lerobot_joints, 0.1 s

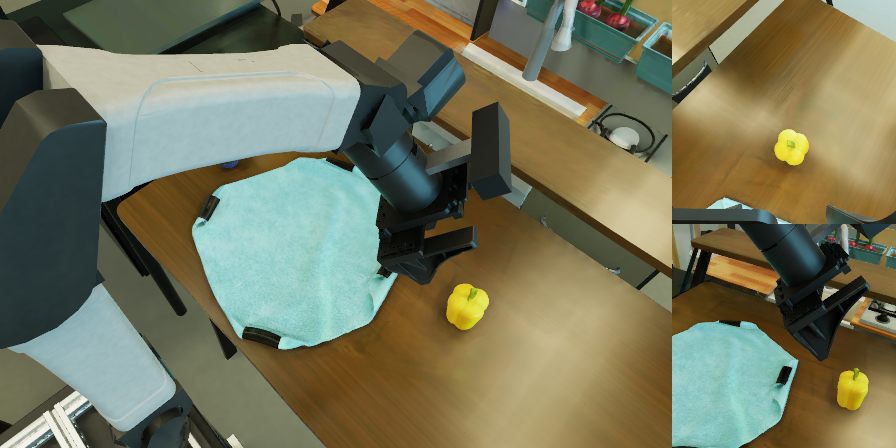R joints 0 92 66 -41 31 45, 340 -62 125, 33 -52 -79, -80 -60 6, 74. Camera 68 -212 619, 37 41 -83, 74 -67 0
{"j1.pos": 0.0, "j2.pos": 92.3, "j3.pos": 65.9, "j4.pos": -40.7, "j5.pos": 31.3, "j6.pos": 45.1, "grip.pos": 100}

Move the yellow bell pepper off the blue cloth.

{"j1.pos": -4.2, "j2.pos": 95.3, "j3.pos": 68.8, "j4.pos": -40.6, "j5.pos": 30.6, "j6.pos": 48.7, "grip.pos": 100}
